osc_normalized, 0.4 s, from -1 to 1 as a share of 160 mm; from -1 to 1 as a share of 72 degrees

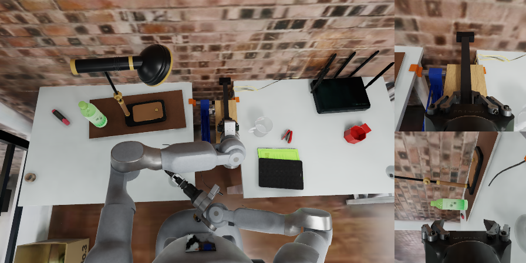R 344 135 103, 68 72 -12, -4 -13 -99, 81. L 568 -148 103, 71 -8 -70, -3 -100 8, 22. Camera 168 5 1148, 31 -1 -95, -4 -100 0

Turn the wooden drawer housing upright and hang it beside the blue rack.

[0.000, 0.000, 0.000, 0.000, 0.000, 0.000, -0.59, 0.005, 0.016, -0.214, 0.001, -0.002, 0.000, 1.00]
